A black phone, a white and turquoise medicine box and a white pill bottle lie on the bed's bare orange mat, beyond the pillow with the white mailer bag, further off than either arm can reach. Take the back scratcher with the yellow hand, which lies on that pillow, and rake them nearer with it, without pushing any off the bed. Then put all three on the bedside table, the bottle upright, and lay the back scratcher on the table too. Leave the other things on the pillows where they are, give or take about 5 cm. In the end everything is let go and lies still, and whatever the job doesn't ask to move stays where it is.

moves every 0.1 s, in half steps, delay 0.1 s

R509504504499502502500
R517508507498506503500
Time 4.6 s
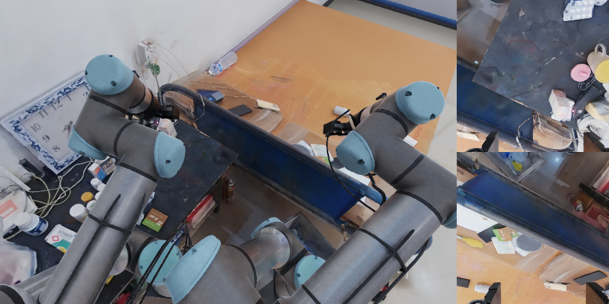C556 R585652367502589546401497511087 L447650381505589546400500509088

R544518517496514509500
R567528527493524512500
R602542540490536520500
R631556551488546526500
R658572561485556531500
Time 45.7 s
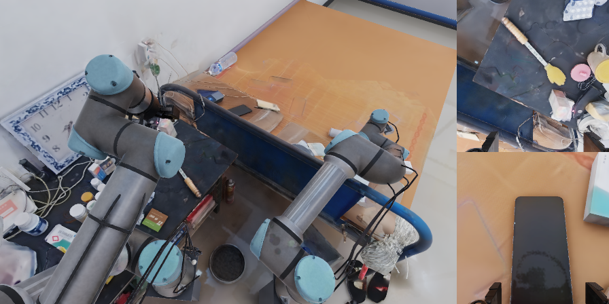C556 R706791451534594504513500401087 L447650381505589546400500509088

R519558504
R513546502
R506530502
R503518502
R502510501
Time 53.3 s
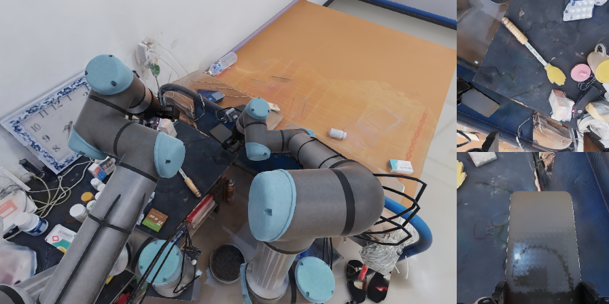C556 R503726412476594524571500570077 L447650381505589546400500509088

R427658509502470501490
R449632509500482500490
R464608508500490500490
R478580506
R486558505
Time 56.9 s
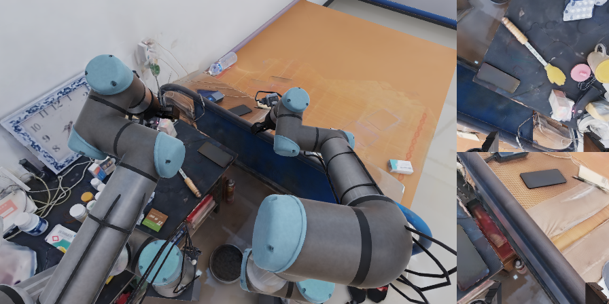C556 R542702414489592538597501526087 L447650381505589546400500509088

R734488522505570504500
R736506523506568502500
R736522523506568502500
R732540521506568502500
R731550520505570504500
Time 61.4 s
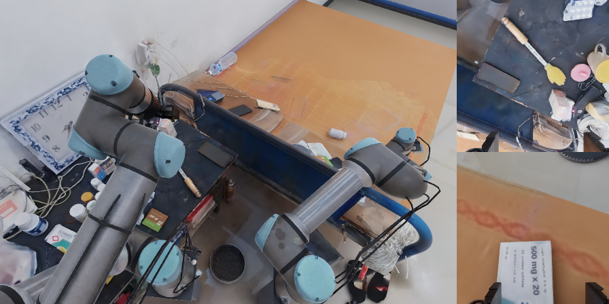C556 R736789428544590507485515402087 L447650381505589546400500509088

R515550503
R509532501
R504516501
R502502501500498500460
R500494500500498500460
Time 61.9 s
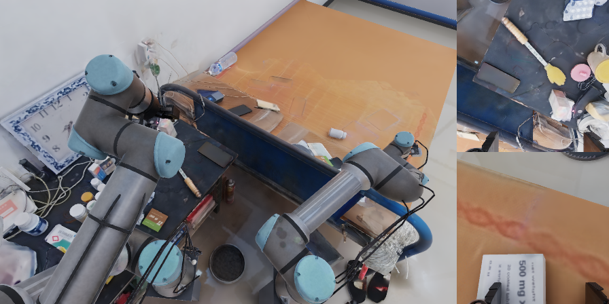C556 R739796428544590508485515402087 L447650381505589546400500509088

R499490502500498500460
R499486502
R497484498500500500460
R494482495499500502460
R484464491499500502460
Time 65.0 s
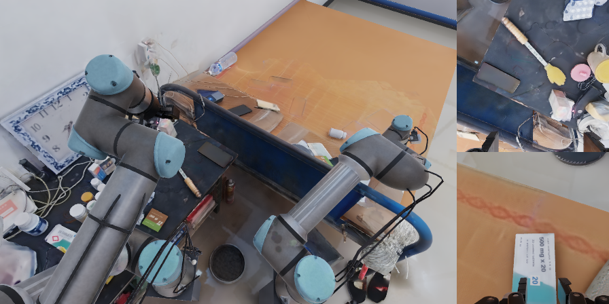C556 R724774432543590503483512402042 L447650381505589546400500509088

R442480525494504501534
R462488514496504499529
R477492508497502500520
R488496503497502500510
R493498500
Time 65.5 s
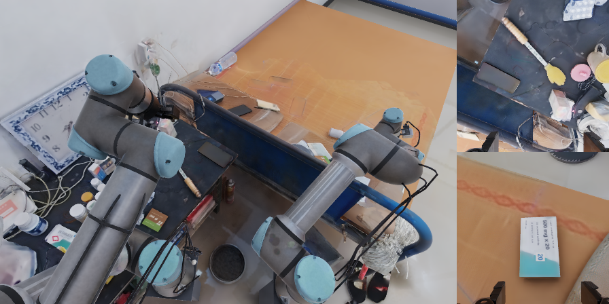C556 R716771436543590500481509402081 L447650381505589546400500509088

hold
hold
hold
R507506500
R513514499
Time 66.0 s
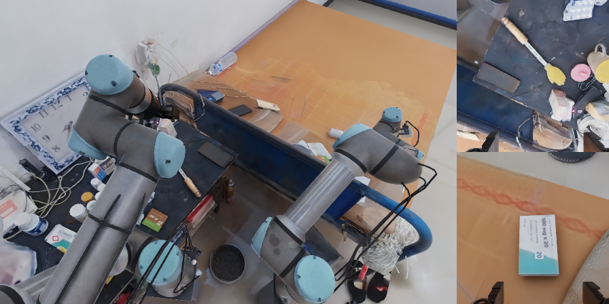C556 R715771436543590499480508402082 L447650381505589546400500509088

R530540500
R544568497497500500500
R562596496494500501500
R575616495493500502500
R569618493493500502500
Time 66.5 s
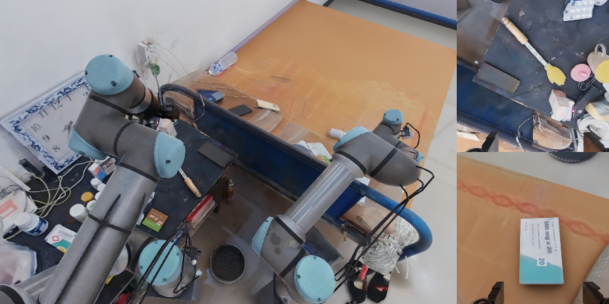C556 R720777436543590498480508402082 L447650381505589546400500509088

R559614494
R542596493
R529582494
R519566494
R514556495
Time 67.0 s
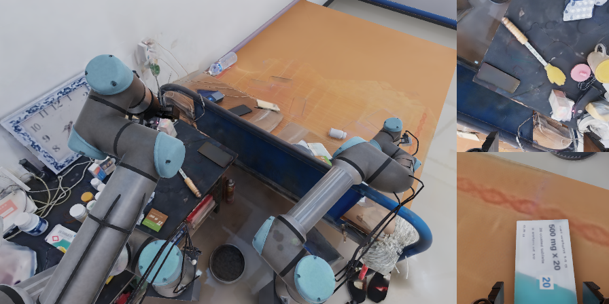C556 R728792436543590496480505402082 L447650381505589546400500509088

R511540495
R508528496
R505516496500500500460
R502508497500500500460
R502502497500500500460
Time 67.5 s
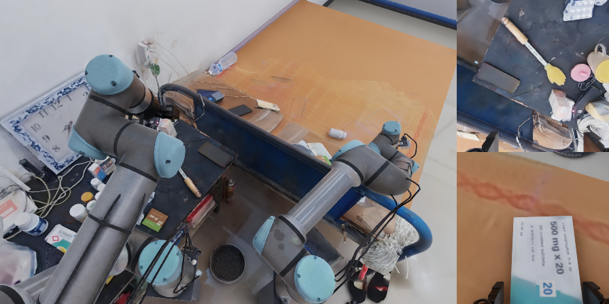C556 R729797436542590496480505402082 L447650381505589546400500509088

R501498498
R500488497500500500460
R500480497500500500460
R495456494500500500460
R489432492500500500460
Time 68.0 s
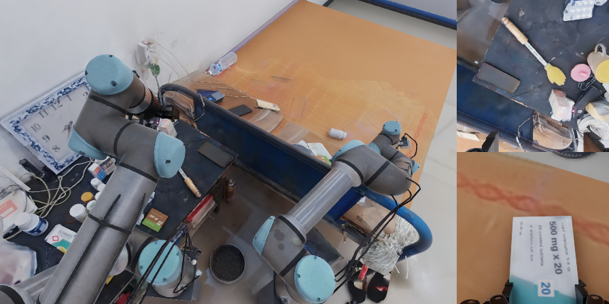C556 R729796436543590496480505402062 L447650381505589546400500509088

R481416486
R473404483
R475414484
R476428485
R484452491
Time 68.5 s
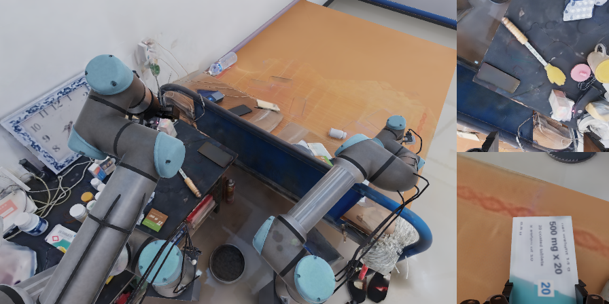C556 R727784434543590496480505402062 L447650381505589546400500509088

R489470495
R494484498
R496492499
R497496500
hold
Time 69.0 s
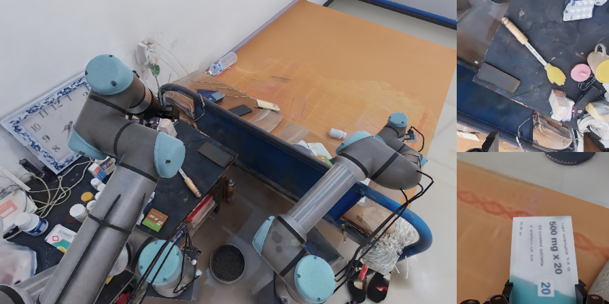C556 R725779433543590496480505402062 L447650381505589546400500509088

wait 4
R492494497500496500490
R485490497
R461472492500486500490
R441458489500480500490
R409434483500468500490
R382414478500458500490
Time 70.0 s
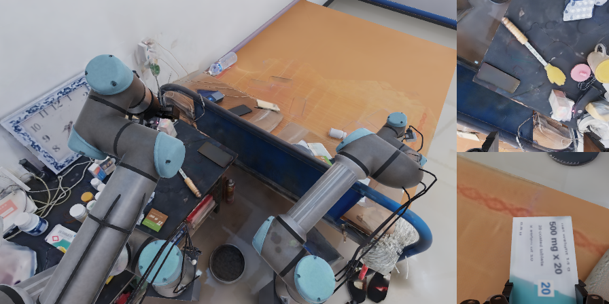C556 R721776432543590498485505401062 L447650381505589546400500509088

R356394474500450500490
R336380470498444499490
R322372466500440497490
R314368466500436497490
R308368464500434497490
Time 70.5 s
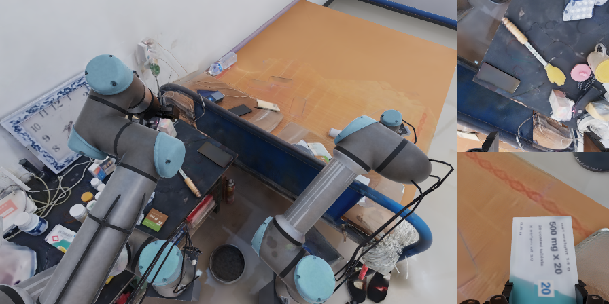C556 R700760428542590509510505401062 L447650381505589546400500509088

R307368463500434497490
R305370462498434499490
R305370462498434499490
R302374462500434500490
R302376462500434500490
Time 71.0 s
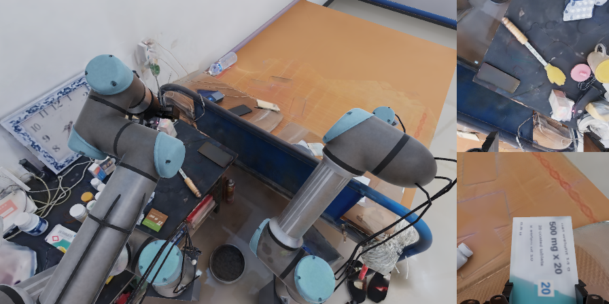C556 R671740423538590522543504410062 L447650381505589546400500509088

R299378463501434498490
R296382460498432499490
R295386459500432497490
R292390460498432499490
R290396458498432499490
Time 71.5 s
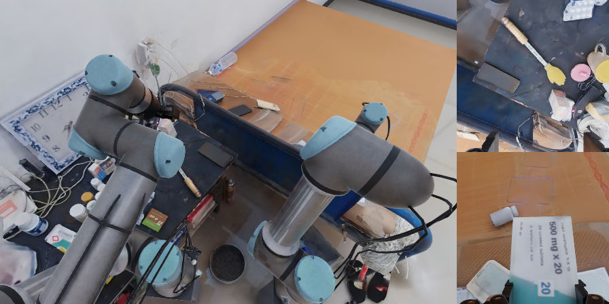C556 R641721418529590534571504430062 L447650381505589546400500509088

R287400459498432499490
R284408456498432499490
R281414457498432499490
R277426456500432500490
R275436455500432500490
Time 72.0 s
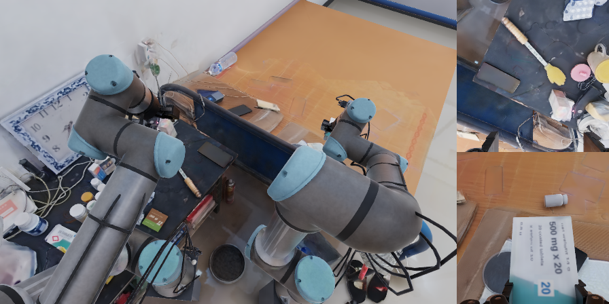C556 R609706412516590541591502459062 L447650381505589546400500509088

R271454454500432500490
R269468453500432497490
R268490452500432497490
R268506452500432497490
R268526452498432499490
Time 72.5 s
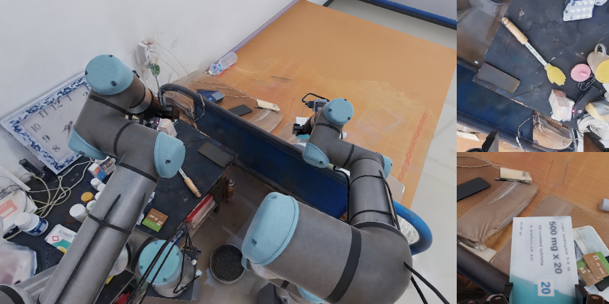C556 R574699405501590544600502494062 L447650381505589546400500509088

R271540451498432499490
R272556453498432499490
R275566452498432499490
R279578453498432499490
R282588452498432499490
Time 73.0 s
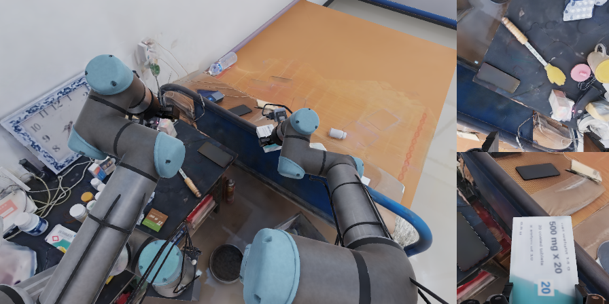C556 R540705398487590542596501529062 L447650381505589546400500509088

R287598453498432499490
R288606454498432499490
R295614455498434499490
R300618455498434499490
R316618460500440500490
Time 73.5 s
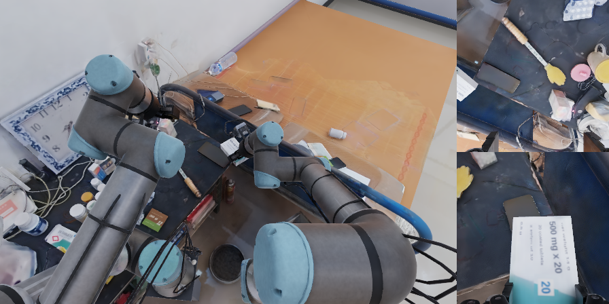C556 R508719392474590534580500560062 L447650381505589546400500509088

R333614465500446500490
R363618477500458500490
R390620491500468500490
R424610499500480500490
R449598505500488500490
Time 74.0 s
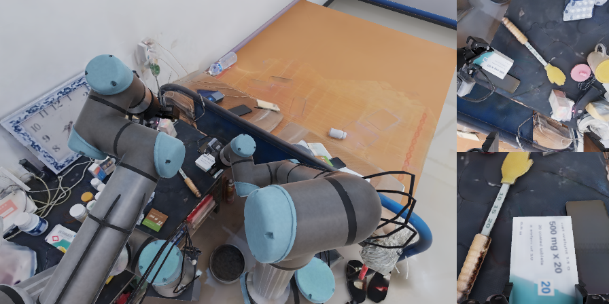C556 R484737387467591526562500578062 L447650381505589546400500509088

R469576505500494500490
R482558504
R490538503
R496524502
R499516502500500500521
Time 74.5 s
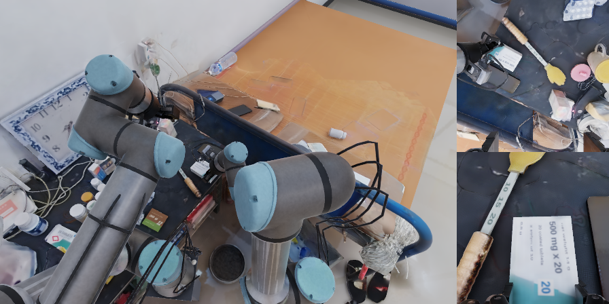C556 R479748388465590525559500581062 L447650381505589546400500509088

R499512502500500500521
R500508500500500500521
R500504500500500500521
R500502500500500500520
R500500500500500500505
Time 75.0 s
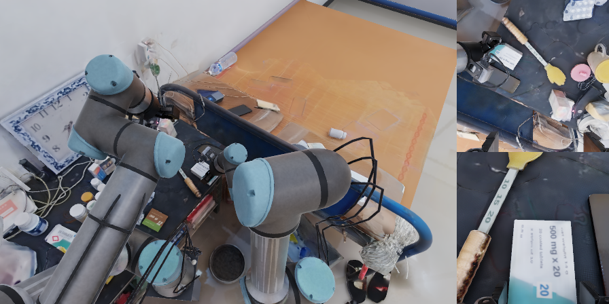C556 R479750388465590525559500581080 L447650381505589546400500509088

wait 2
R501488498
R501478498
R505450496
R508424496
R519402501499504502500
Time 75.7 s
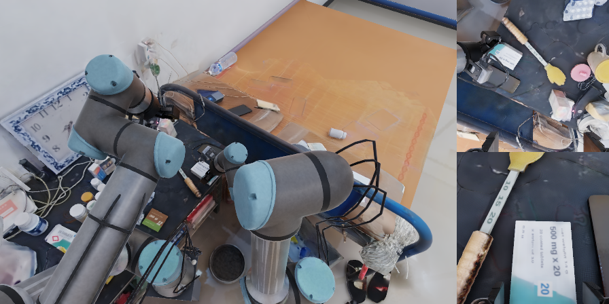C556 R479749388465590525559500581082 L447650381505589546400500509088

R530388507498508503500
R552386521495520506500
R574390531493530510500
R603386548489544512494
R628382562485554517494
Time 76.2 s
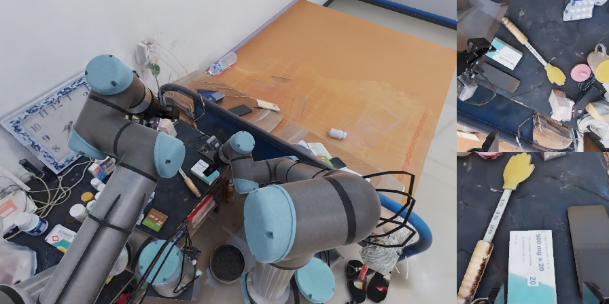C556 R485732389465590525564503576082 L447650381505589546400500509088

R650376572484562518491
R665374579482568521490
R679378584482572521492
R687382587481576523495
R694392590481578523494
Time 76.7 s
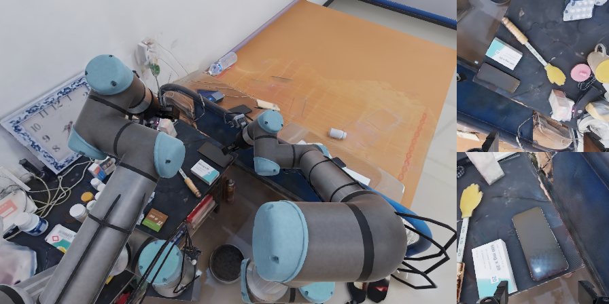C556 R507715400466589529584516551074 L447650381505589546400500509088

R698402592481578523500
R704418594481578523500
R707432596481578523500
R711456597481576523500
R715476600481576523500
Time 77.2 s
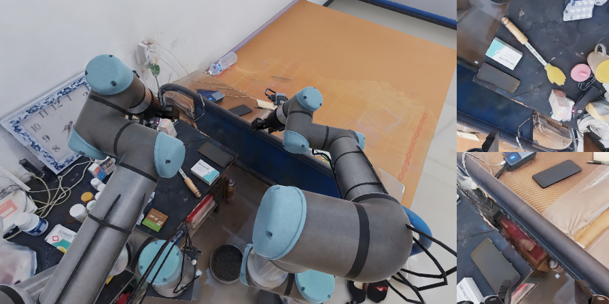C556 R537701414468589533595530512069 L447650381505589546400500509088

R716504598481576523500
R716528598481576523500
R711550597481576523500
R708566595481576523500
R704580594481578523500
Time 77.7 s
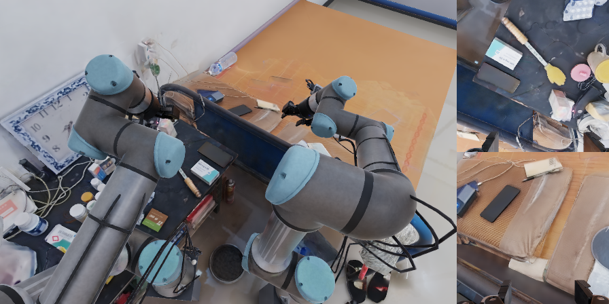C556 R569703429471589536587540471069 L447650381505589546400500509088

R702590593481578523500
R699600591482578521500
R697606589482576521500
R696612588482576521500
R693616589482576521500
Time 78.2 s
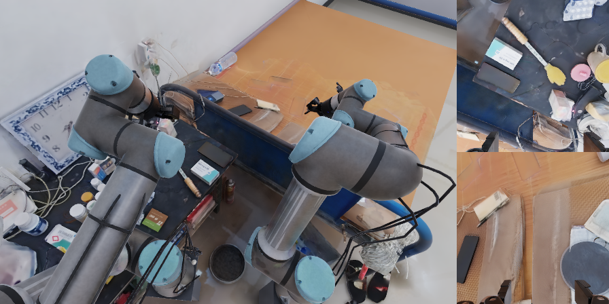C556 R598716443475589538563544436069 L447650381505589546400500509088

R690622586481576523500
R688624585481576523500
R686628584481574523500
R686630584482574521500
R683632582482574521500
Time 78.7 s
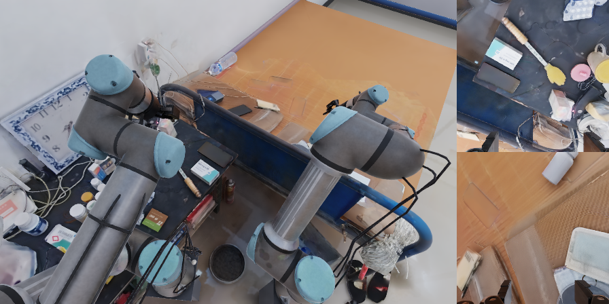C556 R624733455479590537531542415069 L447650381505589546400500509088

R681632580482574521500
R672628576482570521500
R665624573483568520500
R644610563484560518500
R626598555487552515500
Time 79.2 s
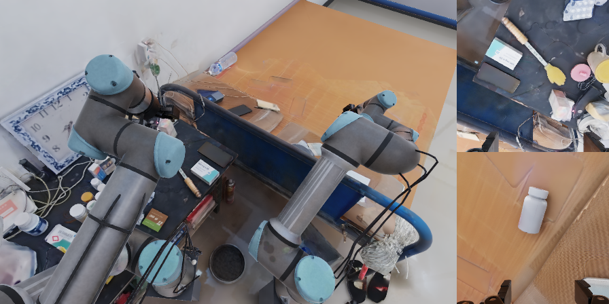C556 R653754468483592536489534407069 L447650381505589546400500509088

R597574541489540512500
R572556530491530509500
R547536520494518505500
R529520511498512503500
R516510505499506502500
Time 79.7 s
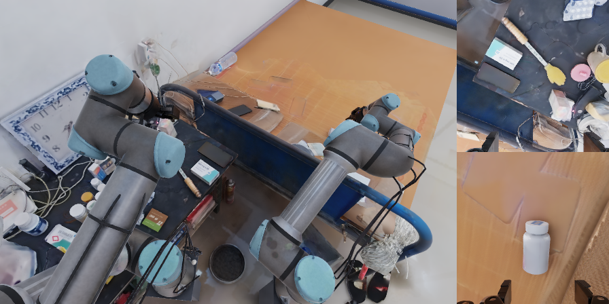C556 R666765474485593534469528409069 L447650381505589546400500509088

R510504503
R507502500
R506502499
hold
hold
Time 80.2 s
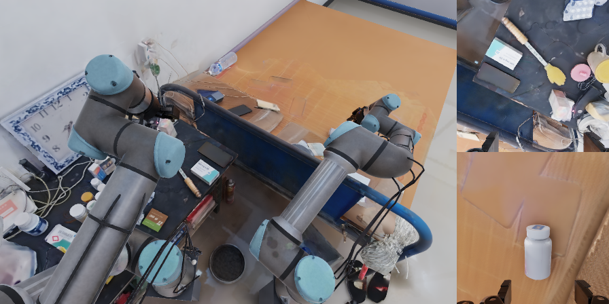C556 R668766475485593534467527410069 L447650381505589546400500509088

hold
hold
R499508504
R499518509
R497546520
R499572532
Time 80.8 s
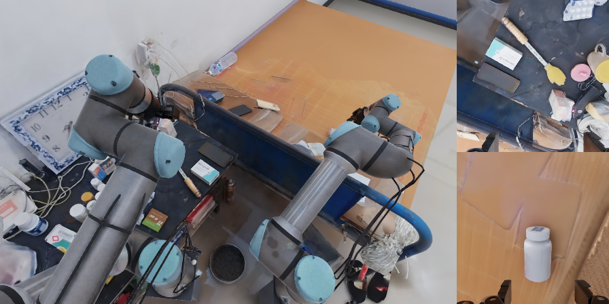C556 R668767475485593534467527410069 L447650381505589546400500509088

R497602542
R496624549
R494624545
R494616538
R493596530
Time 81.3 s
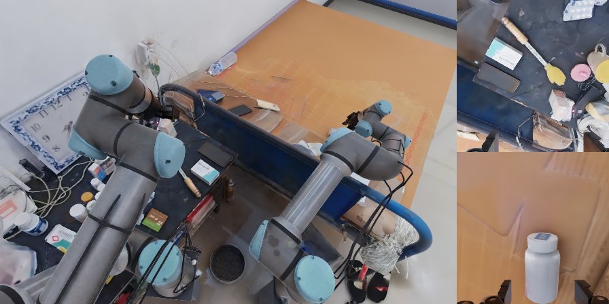C556 R668782481485593534467527410069 L447650381505589546400500509088

R493582522
R493566517
R492554514
R493536510
R495522506
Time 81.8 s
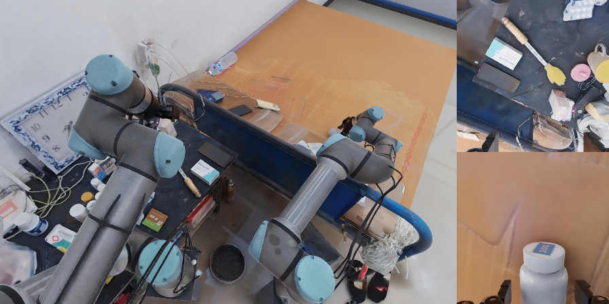C556 R668794484485593534467527410069 L447650381505589546400500509088

R498512503500502500460
R500506503500502500460
R500504503500502500460
R499502502
R499490502500500500460
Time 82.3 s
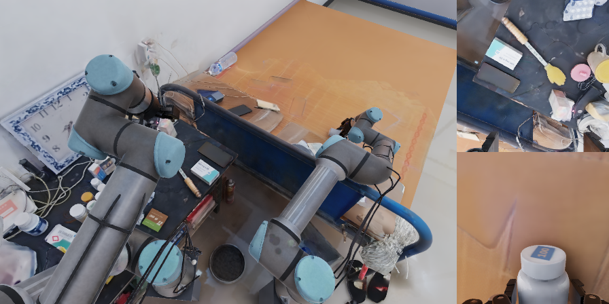C556 R668796484485593534466527410054 L447650381505589546400500509088

R497480500500500500460
R491452499500500500460
R485424494500500500460
R477402491
R471390486
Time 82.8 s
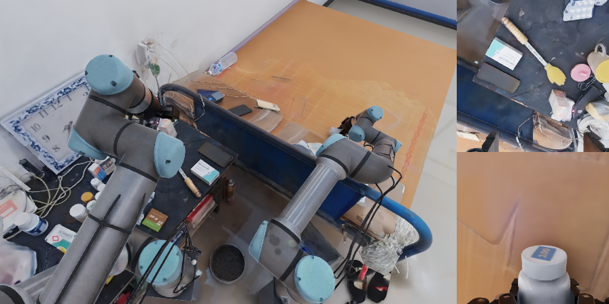C556 R667792484485593534465527410049 L447650381505589546400500509088

R471404486
R475420487
R481444491
R489464495
R494478498
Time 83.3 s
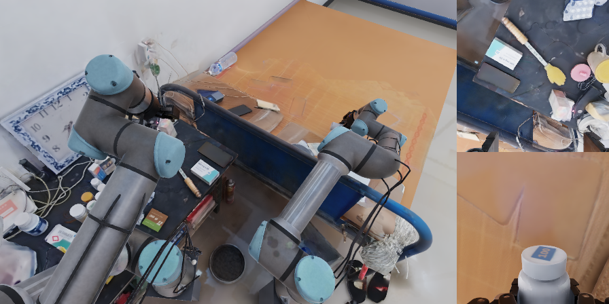C556 R664779482485593534465527410049 L447650381505589546400500509088

R496486499
R497492500
hold
hold
hold
